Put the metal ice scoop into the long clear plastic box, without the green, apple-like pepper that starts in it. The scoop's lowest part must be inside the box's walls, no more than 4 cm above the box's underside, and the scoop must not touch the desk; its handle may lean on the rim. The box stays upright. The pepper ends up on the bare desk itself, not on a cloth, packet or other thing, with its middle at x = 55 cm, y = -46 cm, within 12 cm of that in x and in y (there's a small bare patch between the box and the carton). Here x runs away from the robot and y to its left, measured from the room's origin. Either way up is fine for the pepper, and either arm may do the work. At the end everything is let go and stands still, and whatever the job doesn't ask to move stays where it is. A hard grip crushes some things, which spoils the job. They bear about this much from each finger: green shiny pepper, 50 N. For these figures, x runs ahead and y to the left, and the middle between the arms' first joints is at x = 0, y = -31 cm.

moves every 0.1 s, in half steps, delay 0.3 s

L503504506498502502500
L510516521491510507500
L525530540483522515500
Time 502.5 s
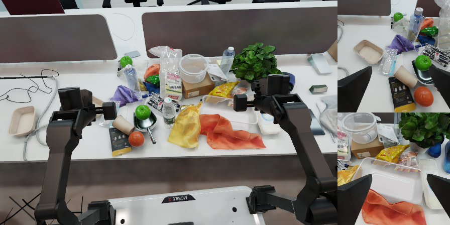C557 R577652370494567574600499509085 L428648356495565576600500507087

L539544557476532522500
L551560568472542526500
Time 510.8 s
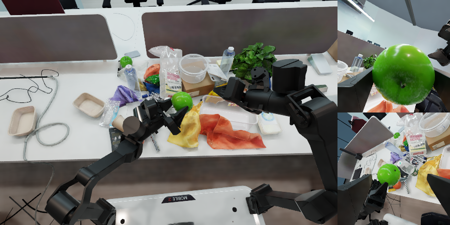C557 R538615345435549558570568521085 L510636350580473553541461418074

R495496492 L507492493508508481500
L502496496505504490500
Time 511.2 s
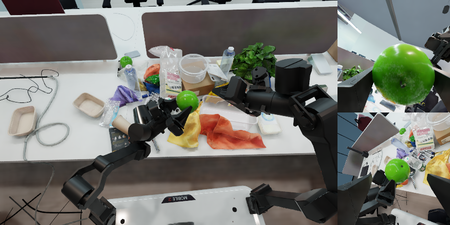C557 R535612341430547554565573521085 L513632348577453543525460412074

hold
hold
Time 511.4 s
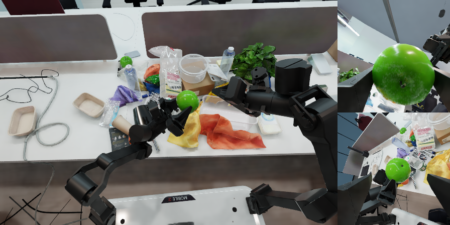C557 R535612341430547554565573521085 L513631348576450542523461411074

R472520518492496497500
R414564547479486488500
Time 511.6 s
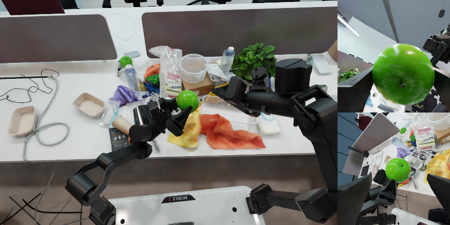C557 R535612341430547554565573521085 L513631348576450542523461411074

R362608563470476479500
R374602546474480480500
R438552519489492489500
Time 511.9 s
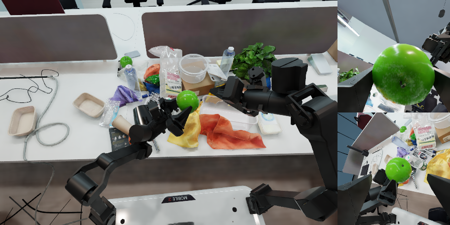C557 R531614343429550551566573520085 L513631348576450542523461411074

R488508503
hold
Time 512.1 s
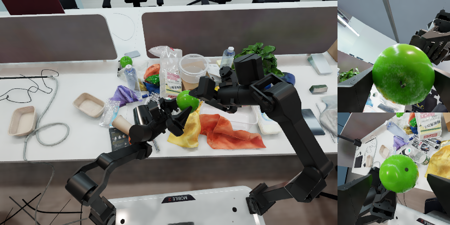C557 R517627349431561539570569517085 L513631348576450542523461411074

hold
hold
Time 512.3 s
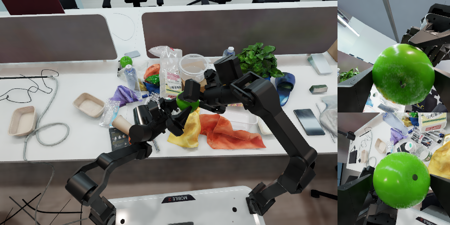C557 R512631350432564535572568516085 L513631348576450542523461411074

hold
hold
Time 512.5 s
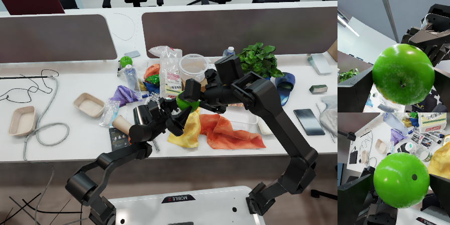C557 R512631350432564536572568516085 L513631348576450542523461411074

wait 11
R498502502500500500494
R494504501500498500494
R496504500498500500489
R498502500498500500489
R498502500500500500489
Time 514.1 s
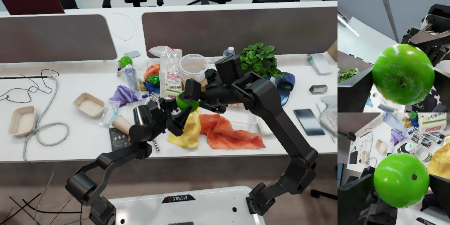C557 R512631351432564536572568516081 L513631348576450542523461411074

R498500498500498500489
R498502500498500500494
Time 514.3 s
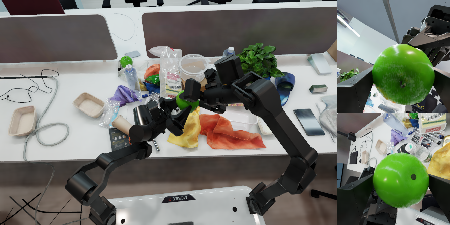C557 R512631351432564536572568516077 L513631348575450542523461411074

R498502500498500500489
R500502500500500500494
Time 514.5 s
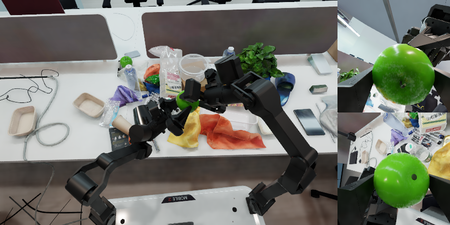C557 R512631351432563536572568516074 L513631348575450542524461411074

R500500500500500502494
R500502500500500500494
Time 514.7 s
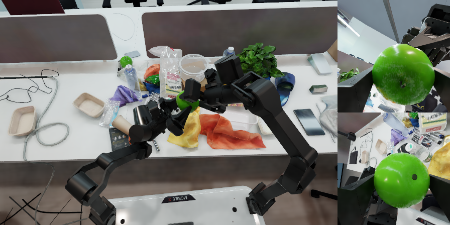C557 R512631351432564536572568516074 L513631348575450542523461411074

R500500500500500500504
hold
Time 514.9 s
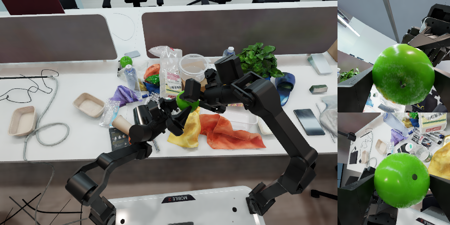C557 R512631351432563536572568516073 L513632348575450542524460411074

hold
hold
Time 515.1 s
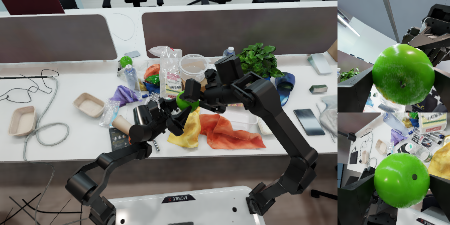C557 R512631351432563536571568516073 L513632349575450542524460411074

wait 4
L498500498500500500514
L494500498500500500513
L496504500500500500508
L498504502
hold
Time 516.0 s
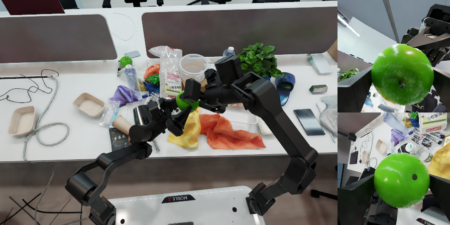C557 R512631351431563536571568516073 L513631348576450542523461411083

hold
hold
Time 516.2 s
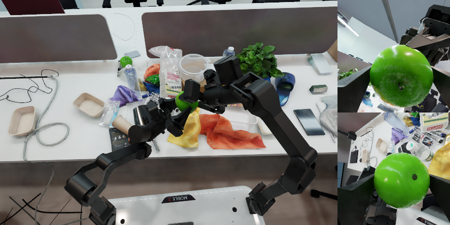C557 R512631350431563535571568516073 L513631348576449541523461411085

L498502502
L500502502
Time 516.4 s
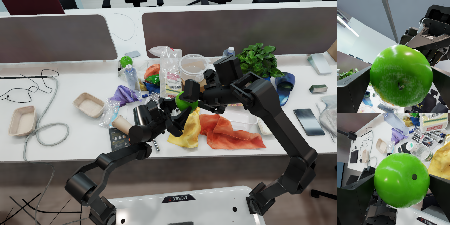C557 R512631350431563535571568516073 L513631348576449541523461411085

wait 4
L478504494498496502500
L436514477496488504500
L405530460496482506500
L421530463496486506500
L463516481498494504500
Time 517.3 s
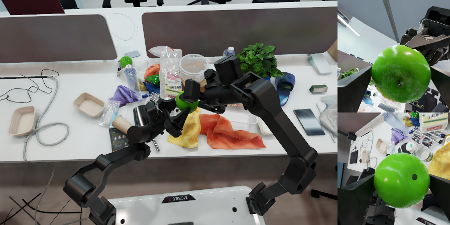C557 R512631351431563535571568516073 L509632347575451543525460412086

L492504495
hold
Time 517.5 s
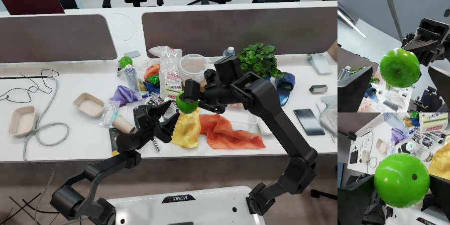C557 R512631351431563535571568516073 L500635343573453549531459414086

hold
hold
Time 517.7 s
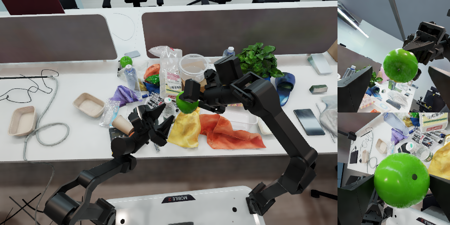C557 R512631351431563535571568516073 L497636342573453551533459415086

hold
R499504508502500498500
R496516528507500493500
R495530556513498483500
R495546584518498475500
R497562604523496468500
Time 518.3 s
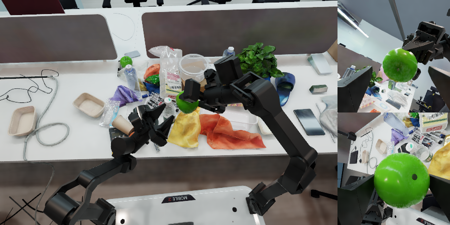C557 R512631352432564536572568517073 L497636342573454550533459415086

R504578619525494462500
R512590627526492456500
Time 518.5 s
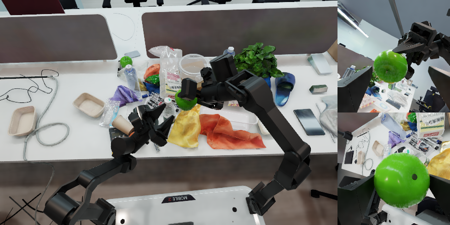C557 R511635358435566538576562521073 L497636341573454550533459415086

R517598630526492452500
R526604625522490452500
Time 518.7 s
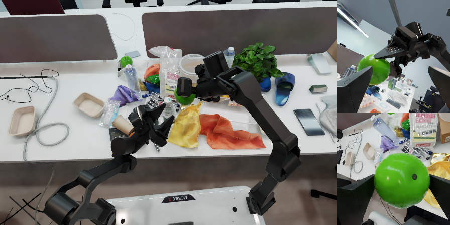C557 R511642368443570542582551527073 L497636341573454550533459415086

R533606615518488451500
R536604603514488455500
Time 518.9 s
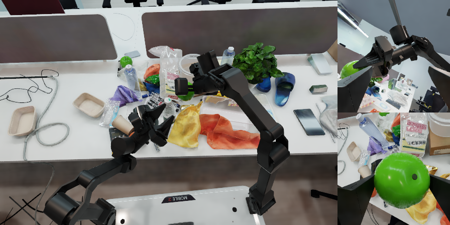C557 R512652381452574547587535534073 L497636341573454550533459415086

R537596589511488459500
R534582569507488464500
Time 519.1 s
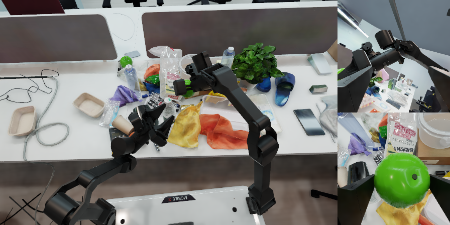C557 R515663393463578550590517540073 L497636341573454550533459415086

R530564551504492472500
R518538530503496484500
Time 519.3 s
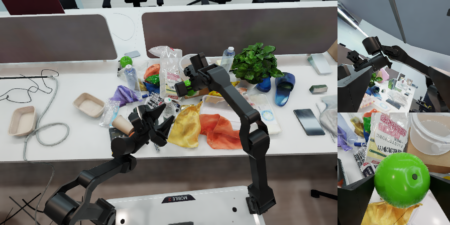C557 R519674403473581552589502545073 L497636341573454550533459415086

R505514512502498494500
hold
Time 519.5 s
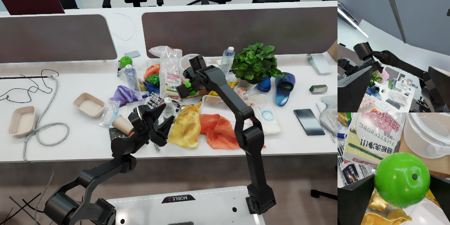C557 R522682409480583552587491549073 L497636341573454550533459415086

hold
hold
